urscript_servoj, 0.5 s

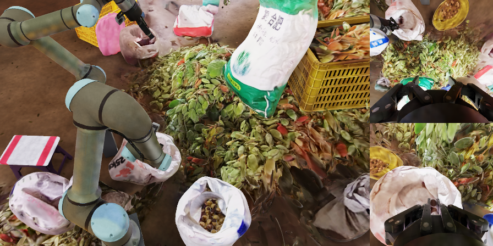R joints 132 -59 135 -183 -87 -182, 260 86 246, 18 24 -96, 71 -71 -4, 19. L joints 72 -126 111 -104 -81 -15, 378 412 749, 49 1 -87, 0 100 1, 88. Camera 135 -687 1368, 24 60 -76, 93 -36 1
servoj([2.3036, -1.0312, 2.3496, -3.1860, -1.5120, -3.1702]) # right
rq_move(201) # right
servoj([1.2634, -2.2072, 1.9385, -1.8109, -1.4212, -0.2539]) # left
rq_move(0) # left

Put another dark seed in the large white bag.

servoj([2.0680, -1.3796, 2.4892, -2.9063, -1.5091, -3.1516]) # right
rq_move(232) # right
